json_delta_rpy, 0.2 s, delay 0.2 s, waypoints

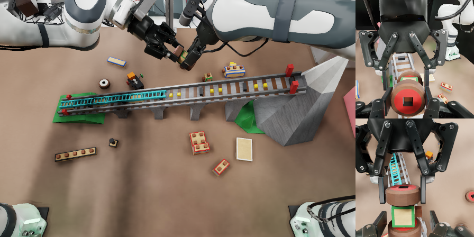R 494 -53 307, 4 43 -90, 94 -32 -12, 69. L 502 -20 324, -34 -82 -45, -94 33 11, 52. Camera -1 -5 847, 45 -3 -89, 0 -100 3

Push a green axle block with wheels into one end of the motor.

{"right": {"position": {"x": 0.5, "y": 7.6, "z": 1.0}, "rotation": {"roll": 1.2, "pitch": -0.3, "yaw": -0.5}, "grip": 0.73}, "left": {"position": {"x": 0.3, "y": -0.9, "z": 0.4}, "rotation": {"roll": 0.1, "pitch": -0.2, "yaw": 0.1}, "grip": 0.13}}
